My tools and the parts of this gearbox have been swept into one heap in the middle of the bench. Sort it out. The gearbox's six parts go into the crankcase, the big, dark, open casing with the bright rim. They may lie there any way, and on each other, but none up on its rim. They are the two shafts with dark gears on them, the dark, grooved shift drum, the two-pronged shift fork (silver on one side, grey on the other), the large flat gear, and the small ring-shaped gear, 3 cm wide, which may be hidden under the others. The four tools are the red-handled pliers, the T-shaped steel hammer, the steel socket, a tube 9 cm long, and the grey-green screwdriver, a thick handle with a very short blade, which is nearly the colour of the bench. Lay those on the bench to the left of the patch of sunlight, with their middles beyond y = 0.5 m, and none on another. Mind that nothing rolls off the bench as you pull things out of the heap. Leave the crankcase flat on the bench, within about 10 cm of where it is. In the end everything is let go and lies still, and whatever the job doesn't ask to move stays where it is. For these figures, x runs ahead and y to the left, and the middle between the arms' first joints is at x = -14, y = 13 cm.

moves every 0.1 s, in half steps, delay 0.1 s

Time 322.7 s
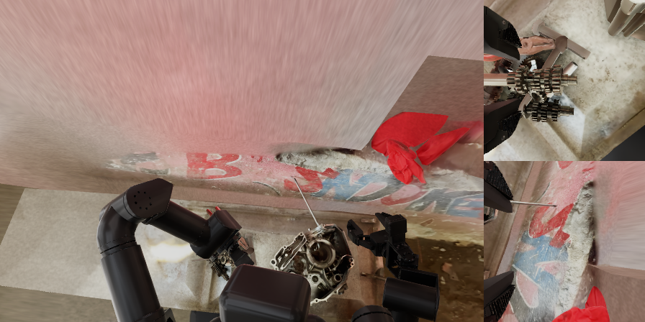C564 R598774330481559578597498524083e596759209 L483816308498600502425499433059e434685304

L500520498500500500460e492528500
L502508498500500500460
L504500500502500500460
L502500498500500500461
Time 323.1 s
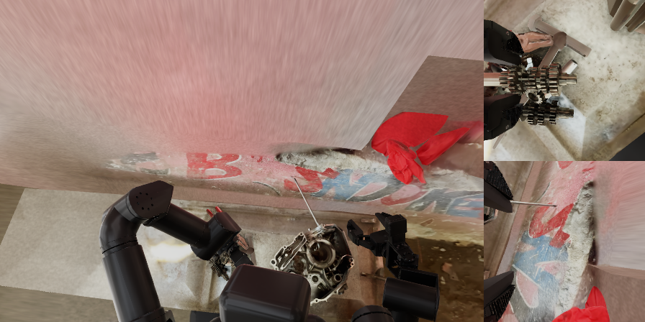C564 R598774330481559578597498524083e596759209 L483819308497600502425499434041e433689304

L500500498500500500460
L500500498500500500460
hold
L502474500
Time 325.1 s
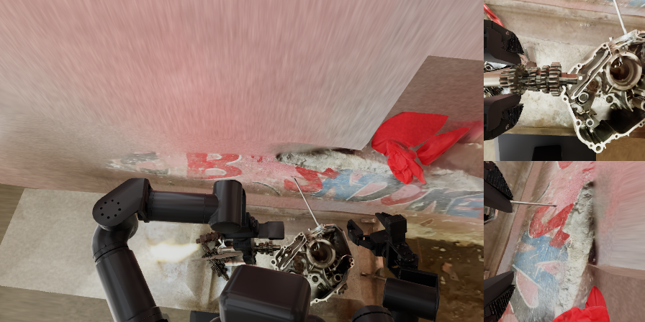C564 R598774330481559578597498524083e596759209 L509785302521597492497492400041e427694302

L500496504
L502496504
L502496504
L502496504
L502498504
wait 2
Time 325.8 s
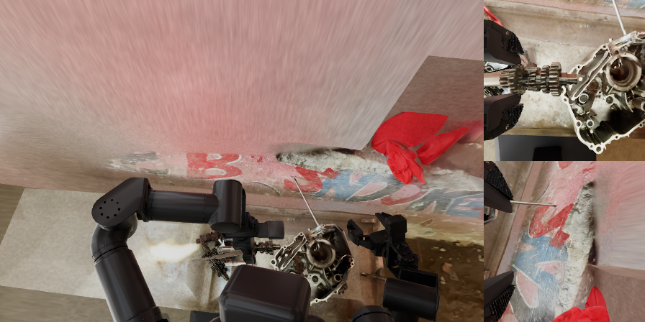C564 R598774330481559578597498524083e596759209 L509784302521597492497493400041e428693302

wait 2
L540502498502488496490
L576504495504476492490
L616508489504468486490
L628512485506464484490
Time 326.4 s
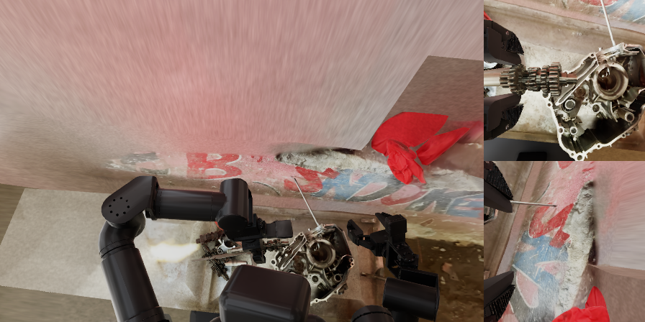C564 R598774330481559578597498524083e596759209 L519784303526597499508496400041e433696304

L634516485506462484490
L630520481504462486490e584536511
L632520483506462486490e590544505
L632518483508462486490
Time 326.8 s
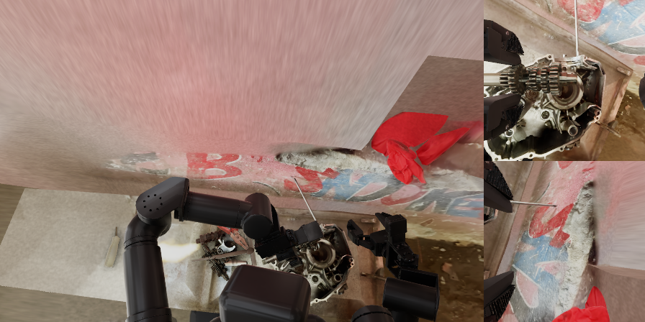C564 R598774330481559578597498524083e596759209 L547786302536593514536500407041e449704306

L614532481504466486490
L598544479504472488490
L552568488502484496490
L526580482494494496490
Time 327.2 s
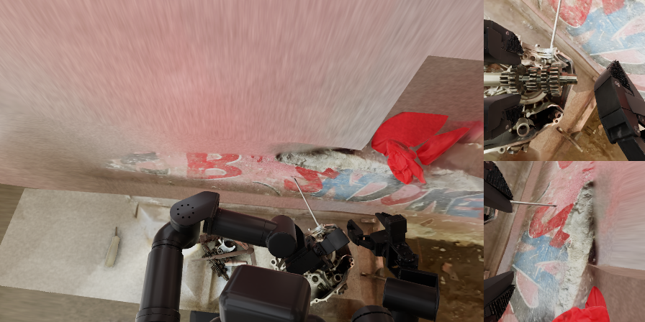C564 R598774330481559578597498524083e596759209 L567792302539588528555502417041e463719302

L506566486
L502546494
L500526492500500500514e502530480
L500512492500500502512e502524484
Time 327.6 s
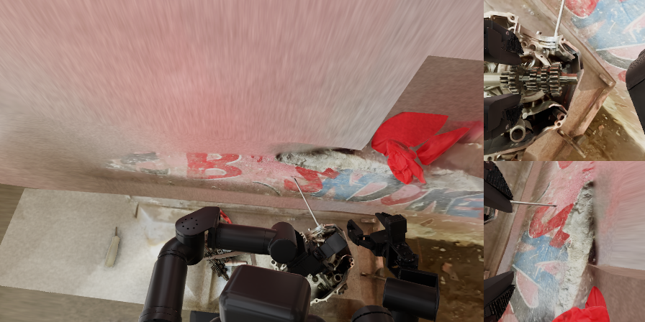C564 R598774330481559578597498524083e596759209 L569804300539588527557500418041e464733296

L504500494498500500511
L500506492498502502505
L496508494
L498508492e500496502
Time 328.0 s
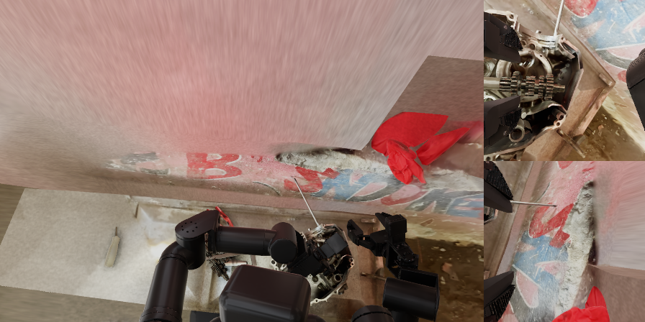C564 R598774330481559578597498524083e596759209 L570803300540588527557500418052e465736294

L498506496e500494504
L498504498
hold
hold
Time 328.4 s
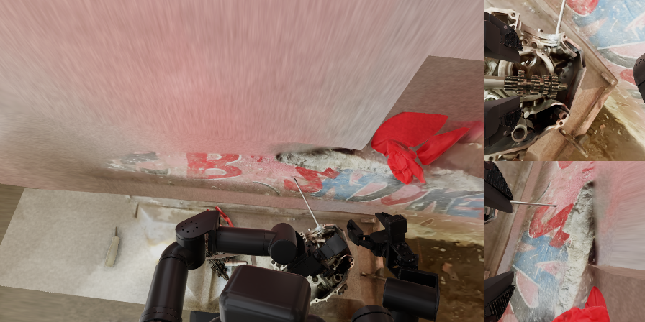C564 R598774330481559578597498524083e596759209 L569804300539588526556500417052e464736294

hold
hold
L478468494
L458436488500498500500
L434442509490476500500
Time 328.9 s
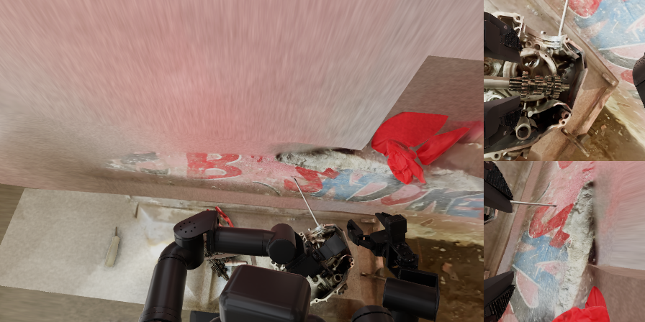C564 R598774330481559578597498524083e596759209 L566801298538589526557500418052e462736294

L416468533482456502500
L402490547478446502506e418496499
L400496547478446502506e416484501
L394498553480446506508
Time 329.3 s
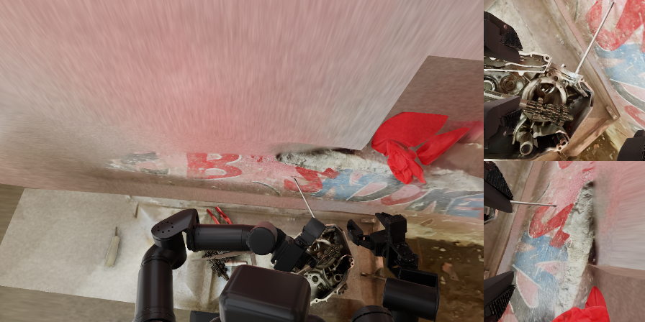C564 R598774330481559578597498524083e596759209 L550795305529592525579492439054e448736294

L396498551478448504505
L398498551478446502506e424472495
L396498551478446504500e426458501
L396498553480448504506
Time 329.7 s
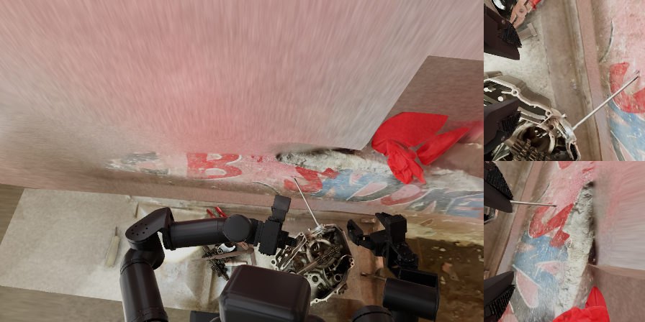C564 R598774330481559578597498524083e596759209 L529795315518597519596487475061e433732292

L398502551478446504505
L400512551478444504506e448464492
L404520549478446504500e454458498
L392538555480448506500
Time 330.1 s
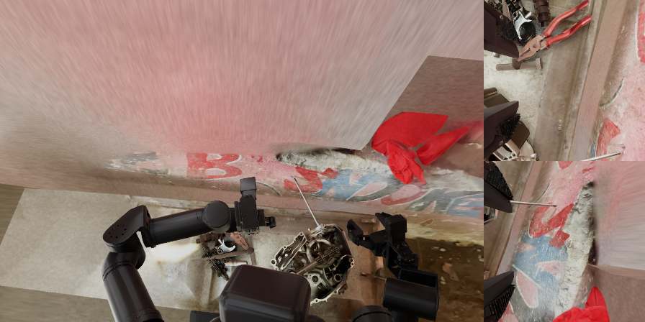C564 R598774330481559578597498524083e596759209 L509796325510599508598489514067e422727290

L388554555480446506500
L392572551478446504500
L402580547478448502500e492494498
L420570537482458504500e500494504
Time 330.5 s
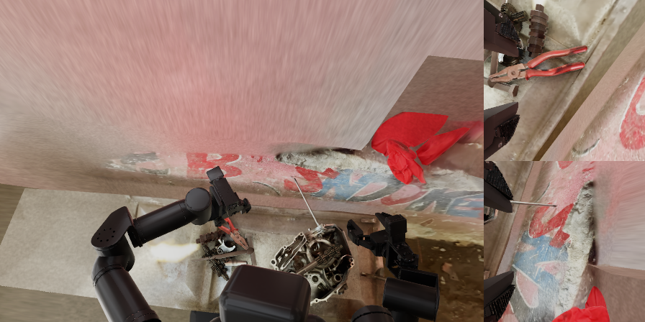C564 R598774330481559578597498524083e596759209 L489808335506600496586497550068e417725288

L432554533488468506500
L470528516494482502500
L490512502496494500500
hold
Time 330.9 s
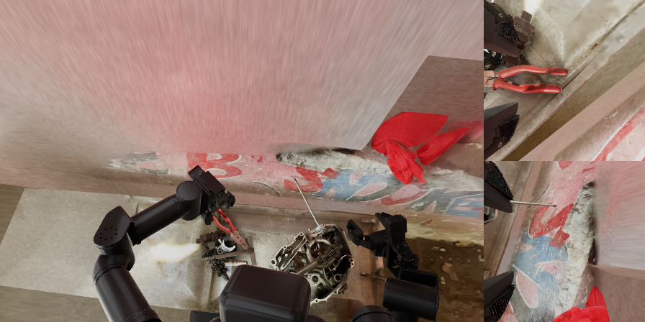C564 R598774330481559578597498524083e596759209 L477817341504599490575503566068e417725289

hold
hold
hold
L500528498
L500558496
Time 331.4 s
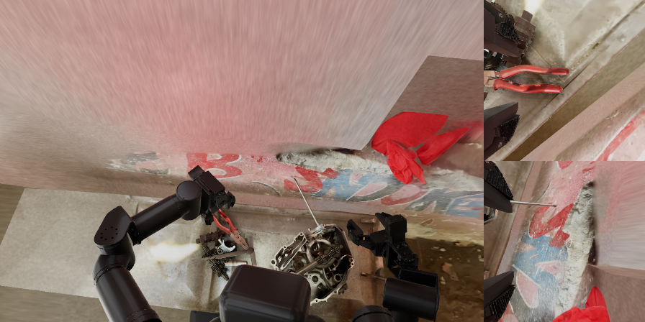C564 R598774330481559578597498524083e596759209 L478817341505599489575503566068e418726289

L498570488
L498564486
L500548490
L500538492
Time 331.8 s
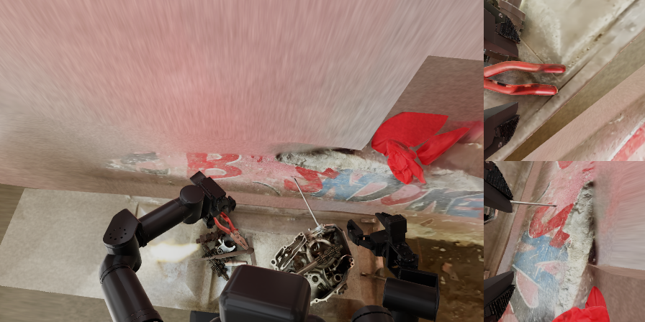C564 R598774330481559578597498524083e596759209 L478829340505599489575503566069e421729288

L500522496500500500460
L498510496500500500460
L498504498500500500460
L498504498500500500460
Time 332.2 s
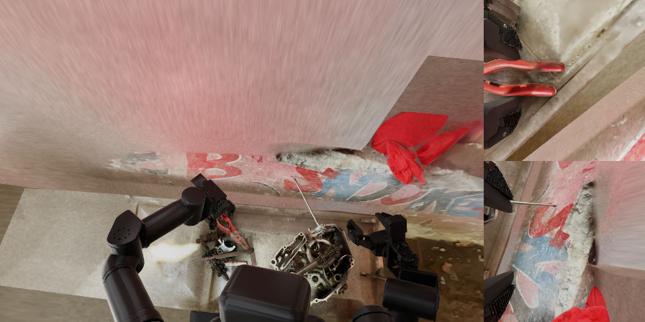C564 R598774330481559578597498524083e596759209 L478832339505599489575503566054e423731288

L498504498500500500460
L498502498500502500460
L498502498
L498502498e500508494
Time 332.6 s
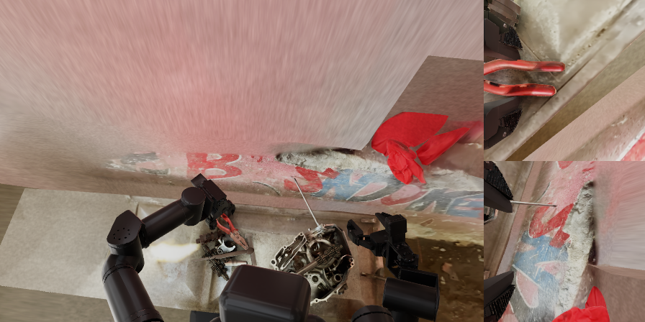C564 R598774330481559578597498524083e596759209 L478832339506599490575503566054e423731288

L498502498e500508494
L498502496
L498502498
L498502498
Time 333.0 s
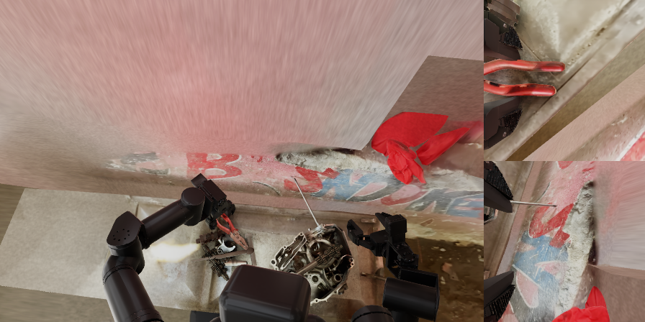C564 R598774330481559578597498524083e596759209 L478832339506599490576502565054e422732288

L498502498
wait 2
L498478498
L498454498
L498416502
L500388512
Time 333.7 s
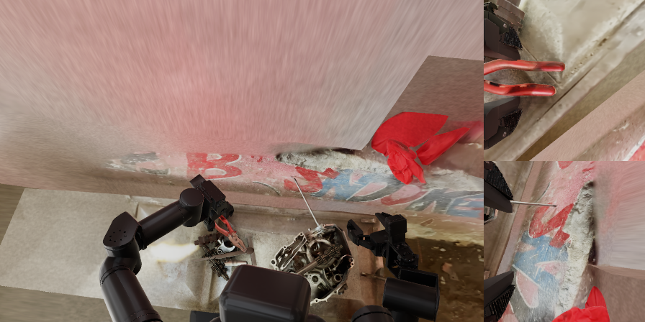C564 R598774330481559578597498524083e596759209 L477828337504599487576505565054e419730287

L464392506508514498490
L430406493510530498490
L396428483508538498490
L390438481510540498490
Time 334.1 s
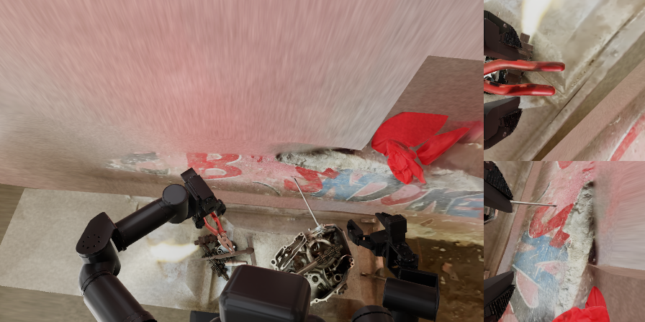C564 R598774330481559578597498524083e596759209 L467811333503599489584503554054e407721282

L386446481510538498490e434434451
L390448479510538500490e444436452
L408454485508532500490
L430462491508524500490
